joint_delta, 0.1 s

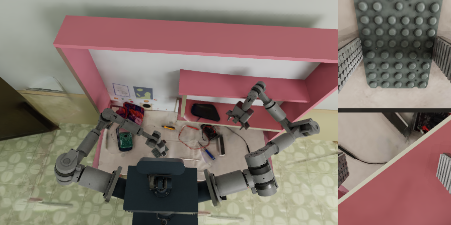R joints -59 39 84 -114 82 116 -85, 386 -422 261, -2 0 -100, 69 72 -2, 81. L joints 13 96 7 -89 -71 66 -62, 282 50 7, 1 0 -100, -76 -65 0, 69. Camera -163 -26 1438, 47 1 -89, 3 -100 0

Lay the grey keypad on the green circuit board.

L492493492485495509496493
